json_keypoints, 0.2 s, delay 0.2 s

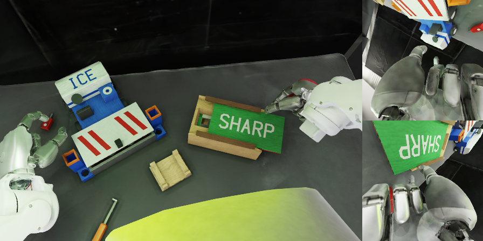R 500 -261 94, 8 54 -84, -50 75 43, 29, tips -47 -75 199, -45 -111 198, -25 -78 96, -5 -80 91, 14 -87 81. L 502 297 166, 68 -39 -62, 61 77 19, 37, tips -49 72 197, -47 117 197, -26 76 99, -5 79 94, 13 84 83. Camera 167 43 784, 44 -7 -90, -16 -99 0
{"right": {"points": [490.3, -325.9, 194.3, 512.6, -279.7, 83.1, 488.3, -243.0, 104.1], "thumb": [-47.3, -75.1, 198.7], "index": [-44.7, -111.5, 198.0], "middle": [-24.8, -77.7, 96.2], "ring": [-4.7, -80.5, 90.6], "little": [13.6, -87.0, 81.5]}, "left": {"points": [420.4, 342.8, 240.7, 519.2, 318.5, 171.2, 484.5, 274.8, 160.3], "thumb": [-48.6, 72.0, 196.9], "index": [-47.3, 117.1, 196.9], "middle": [-26.3, 76.5, 98.7], "ring": [-5.3, 79.0, 93.8], "little": [13.4, 84.4, 83.3]}}

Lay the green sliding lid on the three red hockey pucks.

{"right": {"points": [446.8, -415.8, 169.1, 474.0, -341.2, 75.6, 465.2, -308.3, 113.0], "thumb": [-47.1, -75.6, 198.5], "index": [-44.4, -110.8, 197.7]}, "left": {"points": [420.3, 342.9, 240.7, 520.1, 319.5, 171.4, 483.7, 273.8, 160.1], "thumb": [-48.1, 72.9, 196.6], "index": [-47.2, 116.9, 196.9]}}
